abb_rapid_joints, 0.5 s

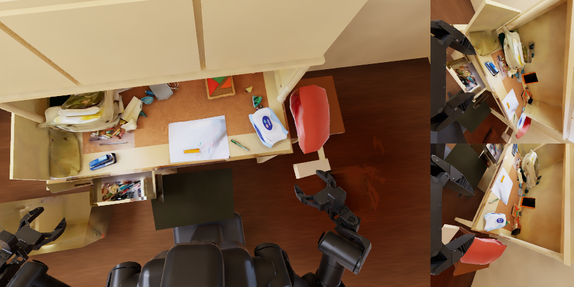R joints 35 -29 -77 -150 -29 70 69, 277 -438 237, 75 32 -57, 41 -91 3, 94. L joints 25 35 73 -123 4 49 -97, 267 539 224, 69 -41 -59, -51 -86 0, 94. Camera 279 -84 1187, 18 -2 -98, -13 -99 0
T_ROB_R: MoveAbsJ [35.2,-28.7,-77.4,-150.3,-28.6,69.6,69.2], vmax, fine, tool0;
T_ROB_R: g_MoveTo 94.4;
T_ROB_L: MoveAbsJ [25.3,35.3,73.4,-122.9,4.0,49.3,-97.0], vmax, fine, tool0;
T_ROB_L: g_MoveTo 94.4;

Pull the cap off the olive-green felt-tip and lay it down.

T_ROB_R: MoveAbsJ [38.2,-44.3,-73.3,-141.9,-37.1,68.6,63.0], vmax, fine, tool0;
